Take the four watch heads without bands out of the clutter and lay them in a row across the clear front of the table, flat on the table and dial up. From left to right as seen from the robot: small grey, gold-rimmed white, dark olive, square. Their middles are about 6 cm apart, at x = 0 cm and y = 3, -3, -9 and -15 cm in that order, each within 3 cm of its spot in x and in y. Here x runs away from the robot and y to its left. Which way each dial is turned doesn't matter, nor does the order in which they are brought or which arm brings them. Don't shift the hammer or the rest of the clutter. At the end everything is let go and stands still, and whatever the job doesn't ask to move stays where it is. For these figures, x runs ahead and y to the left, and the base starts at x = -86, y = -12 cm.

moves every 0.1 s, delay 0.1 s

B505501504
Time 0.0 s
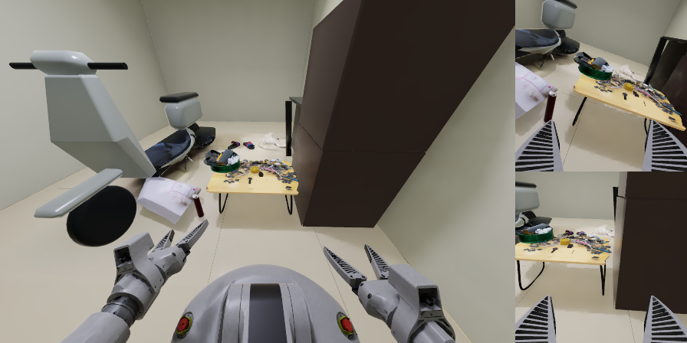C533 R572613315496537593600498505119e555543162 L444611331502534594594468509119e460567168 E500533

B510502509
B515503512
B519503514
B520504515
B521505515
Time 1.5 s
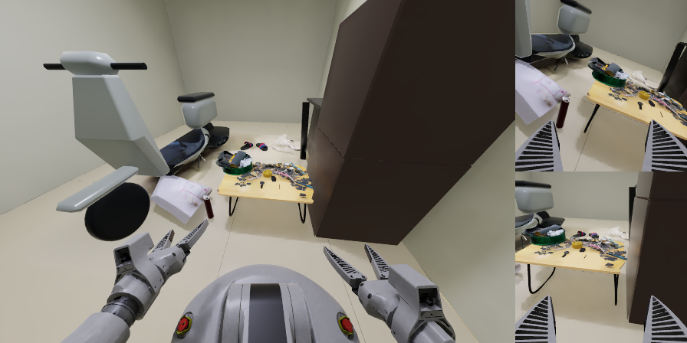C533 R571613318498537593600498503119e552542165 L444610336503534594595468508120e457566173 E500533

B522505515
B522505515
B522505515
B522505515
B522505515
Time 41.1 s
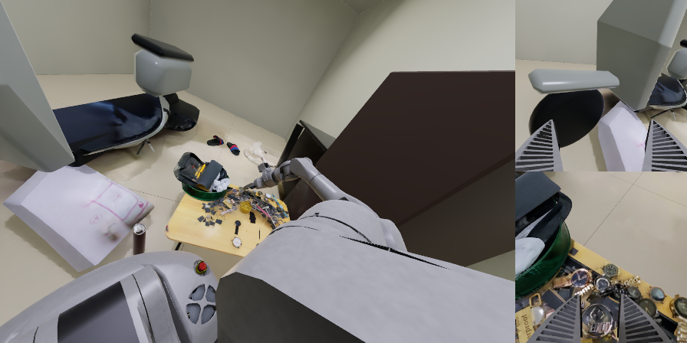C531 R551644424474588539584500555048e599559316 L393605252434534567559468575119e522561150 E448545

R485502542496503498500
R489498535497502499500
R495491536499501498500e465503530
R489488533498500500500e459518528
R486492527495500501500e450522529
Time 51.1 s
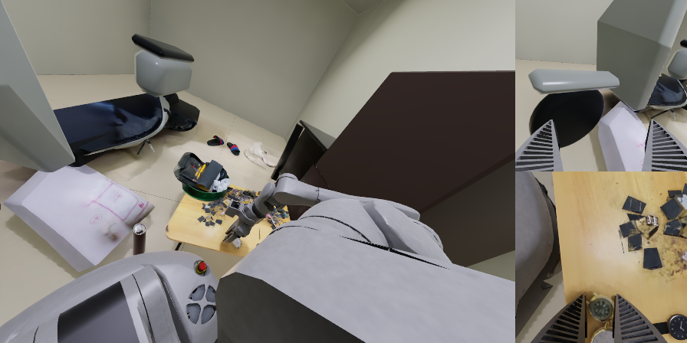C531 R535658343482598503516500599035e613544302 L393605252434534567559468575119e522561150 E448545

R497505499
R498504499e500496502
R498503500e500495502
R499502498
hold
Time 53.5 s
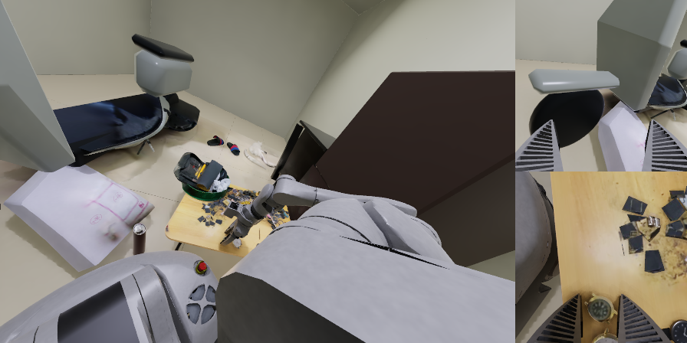C531 R534659344481598503516500599047e612543303 L393605252434534567559468575119e522561150 E448545

R502486498
R502482505500504502495
R503480512501507503495
R505475525502512505500
R504469535503516506500
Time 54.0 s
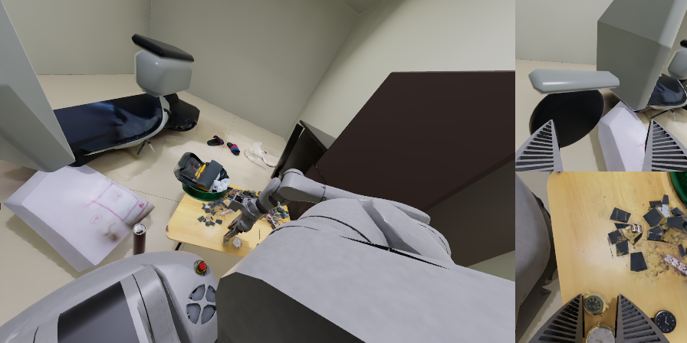C531 R534650347478597506523500597042e614543300 L393605252434534567559468575119e522561150 E448545

R507470544504517507500e504501491
R507474548505517507500e503499493
R510482548505517506500
R510486549505517506500
R509489553505517507500
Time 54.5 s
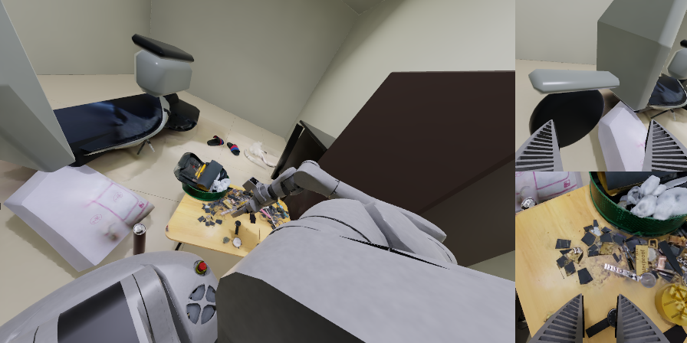C531 R538638369470593520550497587042e615545296 L393605252434534567559468575119e522561150 E448545

R510493553505517507500
R510496553505518506500e494509508
R509497553504518506500e493508512
R510501551503517505500
R510501551503517504500
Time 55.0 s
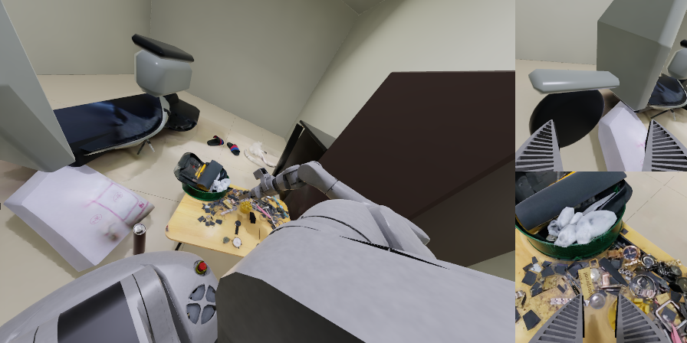C531 R544636395470588536575498567042e612551300 L393605252434534567559468575119e522561150 E448545

R510500551502518503500
R510500551501518503500
R511500548499517502500
R512500545497517501500
R513502539495517500500
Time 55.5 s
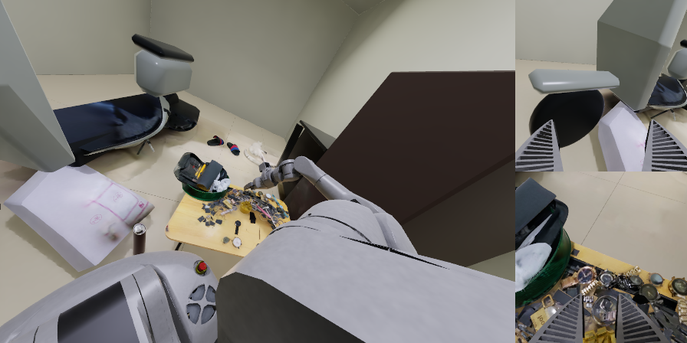C531 R551638418480588544592501540042e604555311 L393605252434534567559468575119e522561150 E448545

R513503536494517499500
R514506529494516499500
R515507526494515498500
R517511519493516498500
R517510518494516499500
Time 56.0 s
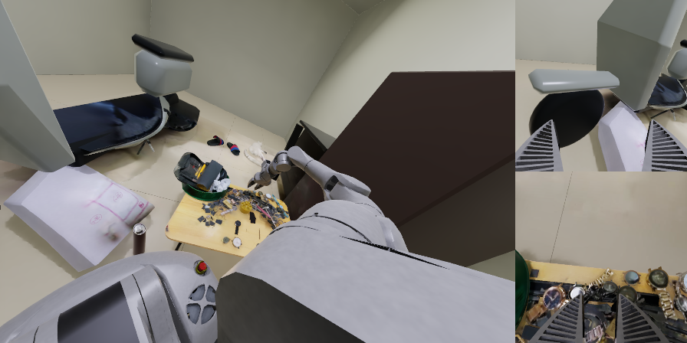C531 R559645429493593535599504510042e592550327 L393605252434534567559468575119e522561150 E448545

R519510515494515499500e473512523
R511506517494516503500e465526524
R505502517495515503500e459530525
R501505512494514503500e452529527
R493505508494509503500e454522525
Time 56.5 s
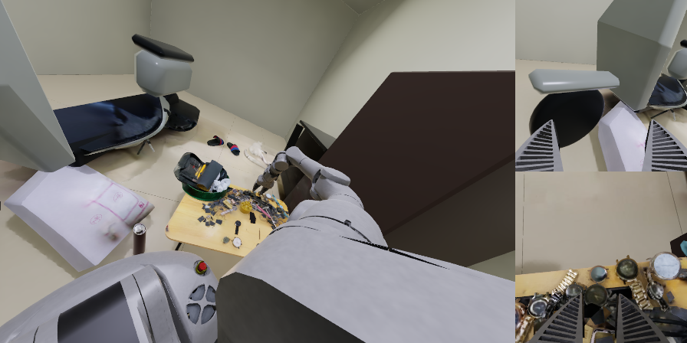C531 R573652431504596526599499490042e583553334 L393605252434534566559468575119e522561150 E448545

R485503506495505503500e460513522
R482497507498502503500e475505513
R486494507
R496498501
hold
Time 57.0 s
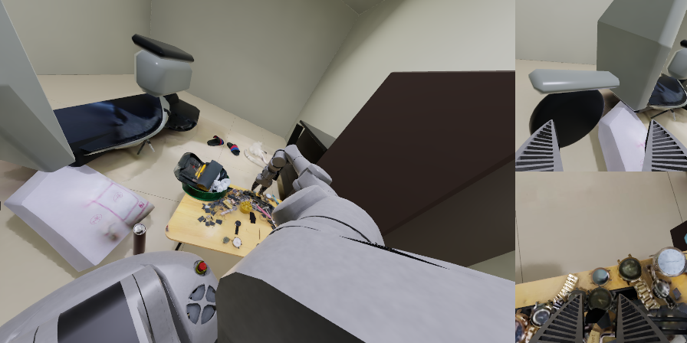C531 R570653433504598521599500483042e571558341 L393605252434534566559468575119e522561150 E448545

hold
hold
R504504499
R509508498
R510510497
R507510498
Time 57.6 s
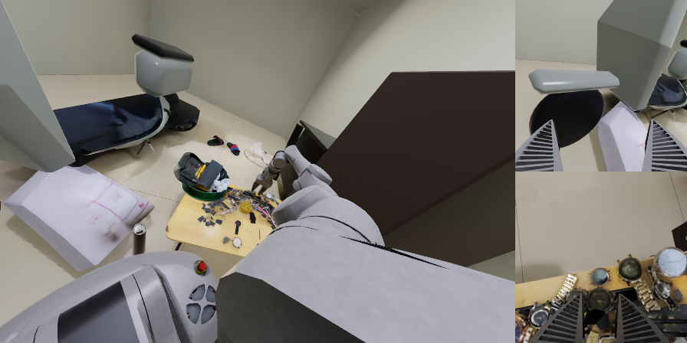C531 R571655433502598521599501484042e571558341 L393605252434534566559468575119e522561150 E448545

R504509500
R501508501
R499505501
R499502501
R497501501
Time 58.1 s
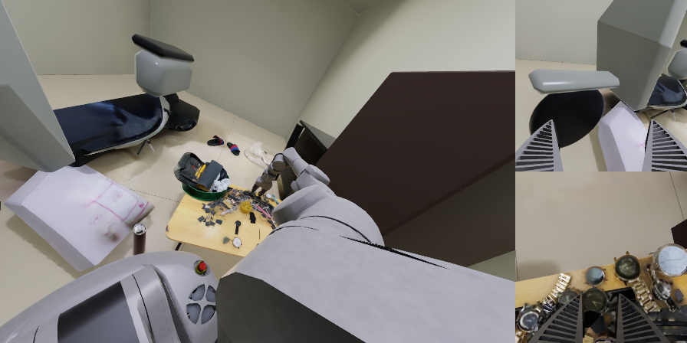C531 R572658432503598521599500483042e570559341 L393605252434534566559468575119e522561150 E448545

R495501502
R494501502
R496501501
hold
hold
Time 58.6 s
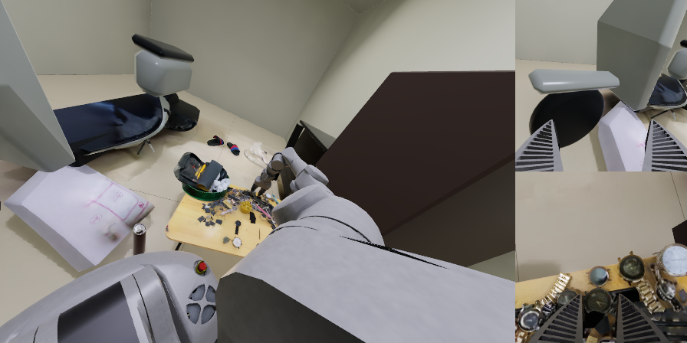C531 R571658433504598521599500483042e569560341 L393605252434534566559468575119e522561150 E448545

hold
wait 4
R500502500
R500503500
R501503500
R503503500
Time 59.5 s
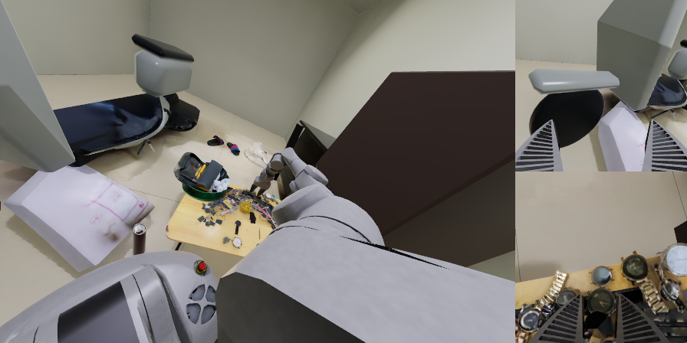C531 R570659433503598521599500483042e569560341 L393605252434534566559468575119e522561150 E448545

R503503501
R502502501
hold
hold
hold
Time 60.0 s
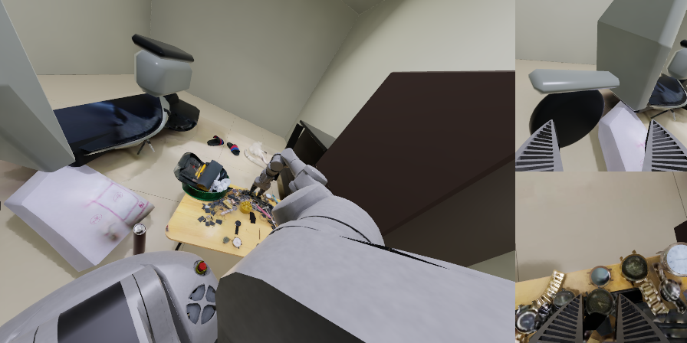C531 R570660433503598521599500483042e569561341 L393605252434534566559468575119e522561150 E448545

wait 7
R501500500500500500495
R501500500500500500495
R500500500500500500494
R499500500500500500494
R499500500500500500494
R499500500500500501495
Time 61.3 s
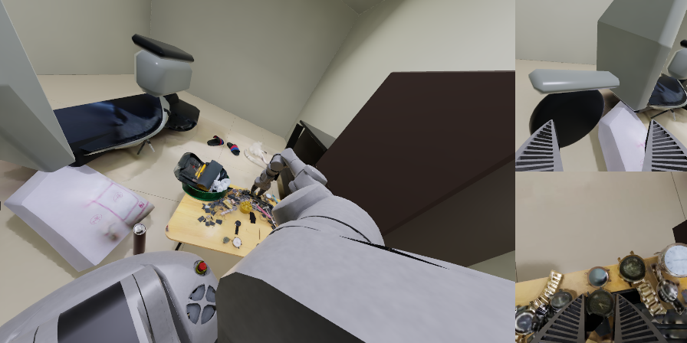C531 R571660433504598521599500483036e569561341 L393605252434534566559468575119e522561150 E448545

R499500500500500501495
R500498499500500500507
R500497500
R500495500
R501492501
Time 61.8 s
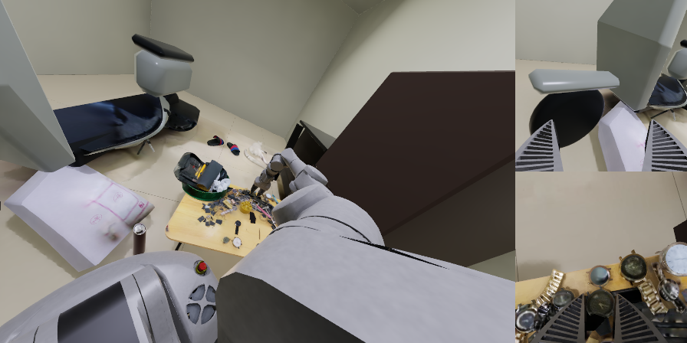C531 R570660433503598521599500483036e569560341 L393605252434534566559468575119e522561150 E448545

R501489501
R500486500
R499483500
R501481499
R501488499
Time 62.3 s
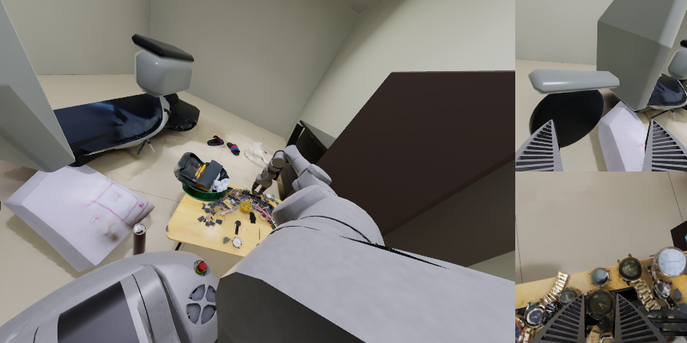C531 R570653433503598521599500483036e571558341 L393605252434534566559468575119e522561150 E448545

R502496499
hold
hold
R499499500
R499499500
hold
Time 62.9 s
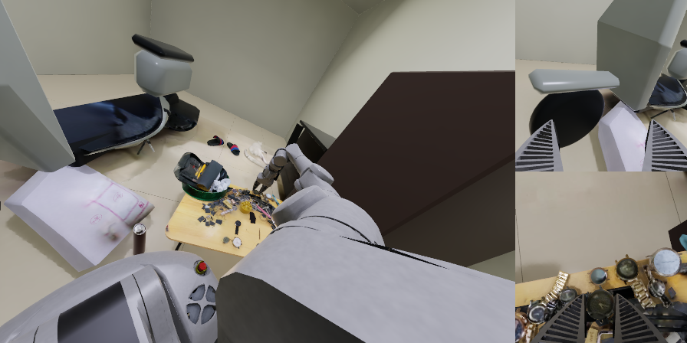C531 R571651433504598521599500483036e573557340 L393605252434534566559468575119e522561150 E448545

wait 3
R500499501501502500500
R500498502502503500500
R503502500503503499500
R502502499504504499500
R506505494503502498500
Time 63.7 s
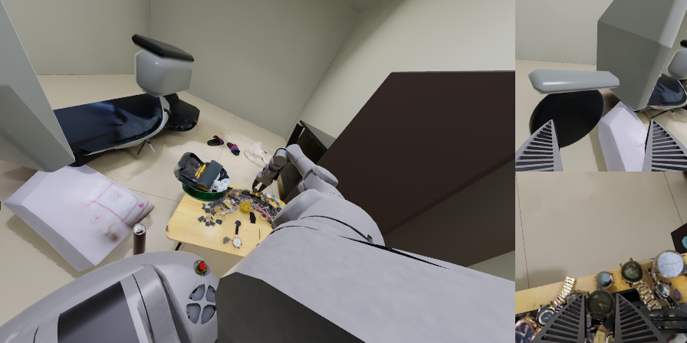C531 R569650435502597525598503480036e576557338 L393605252434534566559468575119e522561150 E448545

R507507492503501498500e515509484
R505506493503499498500e513513484
R504512487502498498500
R502503490504496499500
R503501489504494499500
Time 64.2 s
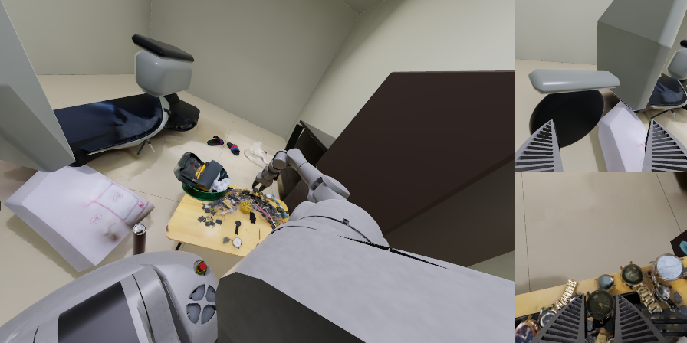C531 R568648435503594534598504481036e585559330 L393605252434534566559468575119e522561150 E448545

R505501483504491498500
R504495481505489498500
R504493472505486499500
R504491468506484499500
R505492457505484498500
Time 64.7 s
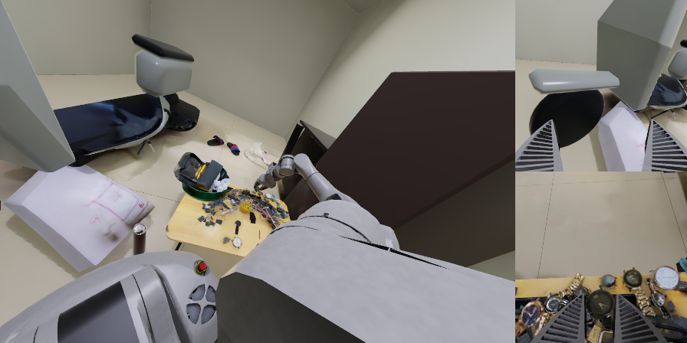C531 R569641430496589545600504502036e596562317 L393605252434534566559468575119e522561150 E448545

R504492449503484498500
R503492443501484498500
R503492441501484498500e531483449
R503494440500486497500e531474450
R504495439498487496500
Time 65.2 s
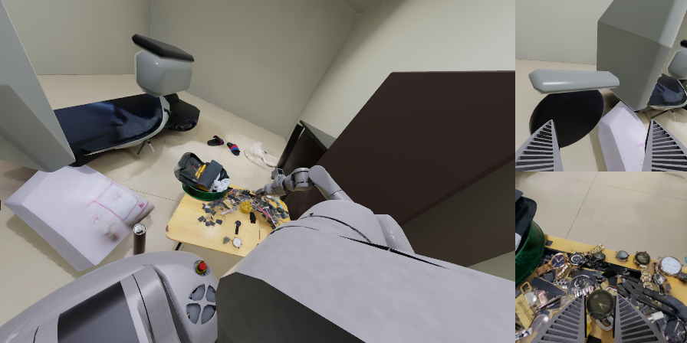C531 R568635406484586548595501531036e609561294 L393605252434534567559468575119e522561150 E448545

R503496440497488496500
R502498440497488496500
R500502441495489496500e516463466
R500504442494489495500e514458472
R499511444493489494500
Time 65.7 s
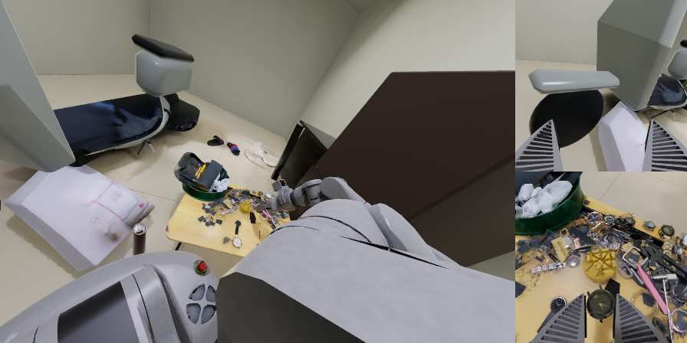C531 R567634374479590537585497553036e618548275 L393605252434534566559468575119e522561150 E448545

R500516446492490494500
R498525448491491495500
R498531450491491495500e504479499
R498529460492492496500e503482505
R499527468493494496500
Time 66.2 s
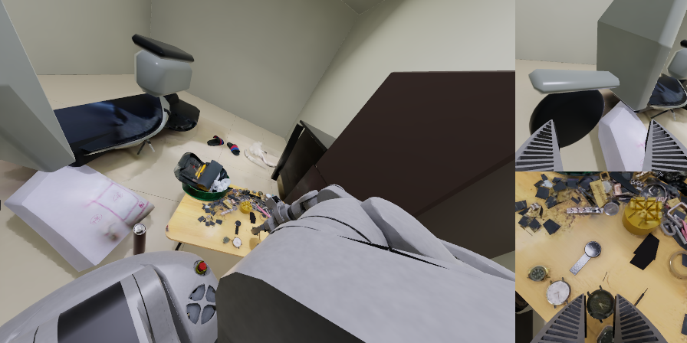C531 R566645352483596522576499565036e621539270 L393605252434534566559468575119e522561150 E448545

R499523478495496497500
R500520487497497498500
R500516495
R498514500
R498510502
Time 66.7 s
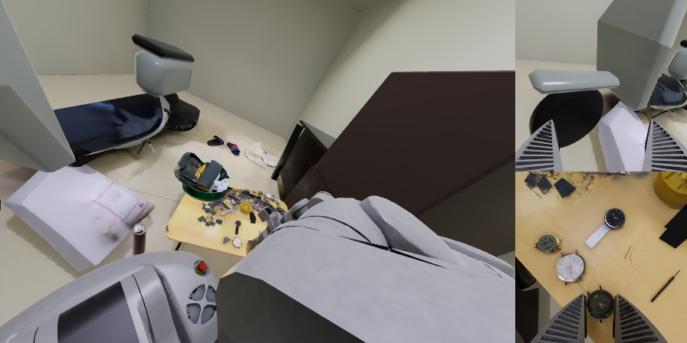C531 R566656343485598514572501569036e621538273 L393605252434534566559468575119e522561150 E448545

R498507503
R498504503
R497502503
R498501502
R498500502
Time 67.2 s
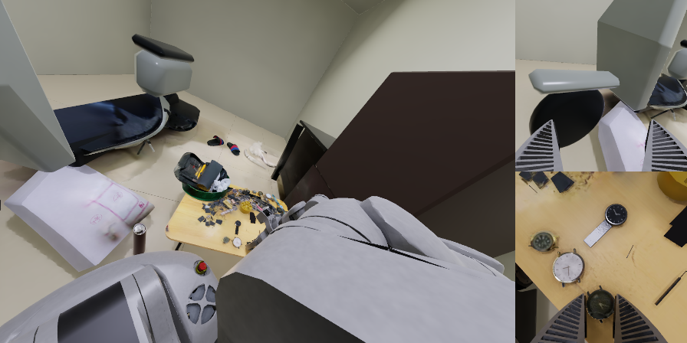C531 R566659343485598514572501570036e620540274 L393605252434534566559468575119e522561150 E448545

R498499502
R498499502
R498499502
R498499501
hold
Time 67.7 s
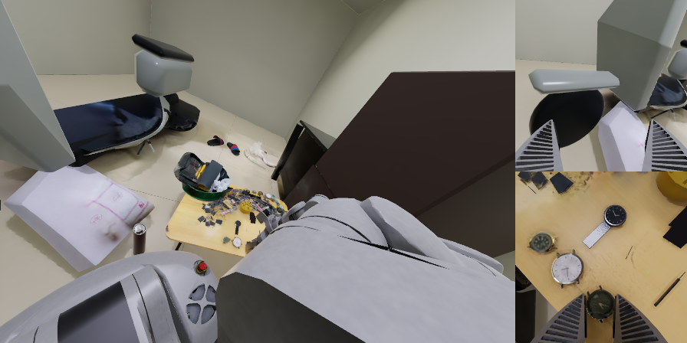C531 R566659343485598515572500569036e620540274 L393605252434534566559468575119e522561150 E448545

hold
hold
R500500500500500500514
R500500500500500500508
hold
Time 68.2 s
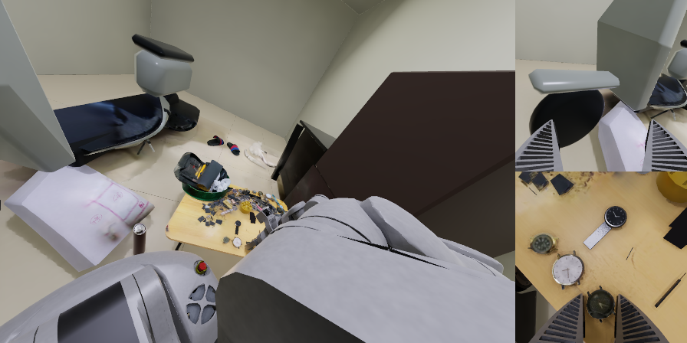C531 R566659343485598515572500569043e620540274 L393605252434534566559468575119e522561150 E448545

hold
hold
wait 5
R500497500
R500493500
R501487500
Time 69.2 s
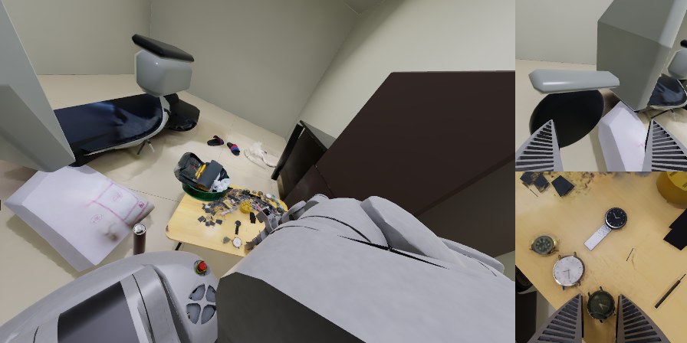C531 R565658344485598515572501569044e621539273 L393605252434534566559468575119e522561150 E448545

R502484498
R508477495503500503500
R515472493506500506500
R523469492508501507535
R527468491509502508535
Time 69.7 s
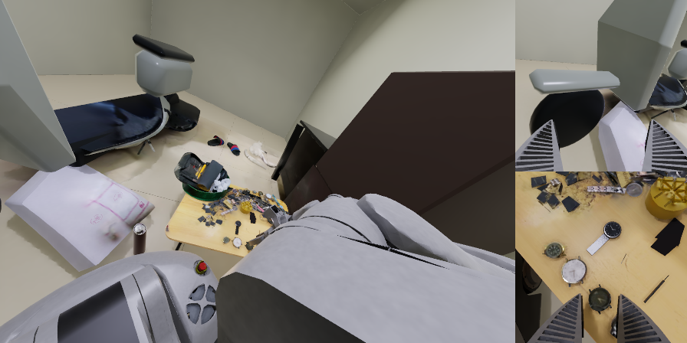C531 R568647343478595521571501570052e621531262 L393605252434534566559468575119e522561150 E448545

R525473492509502508519
R522480492507501507500
R514490496504501503500
R509498498e495500489
R502501498
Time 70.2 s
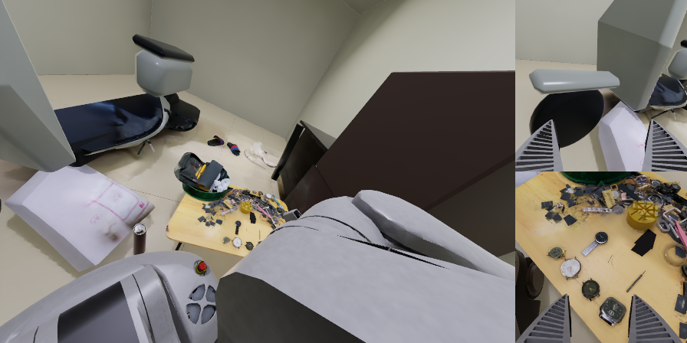C531 R576637341469589532572500569078e615520240 L393605252434534567559468575119e522561150 E448545

R500501498
hold
hold
hold
hold
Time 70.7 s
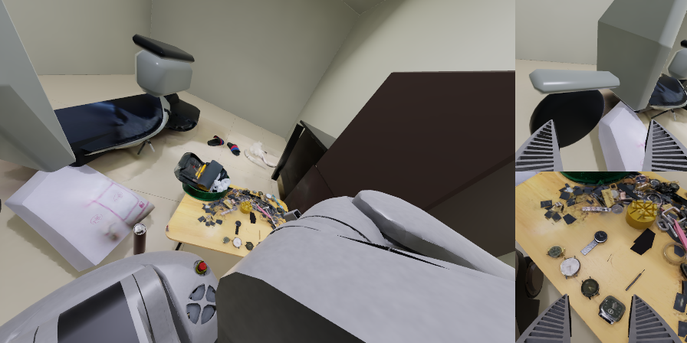C531 R576637341469589532572500569078e614520240 L393605252434534567559468575119e522561150 E448545

hold
hold
hold
hold
hold
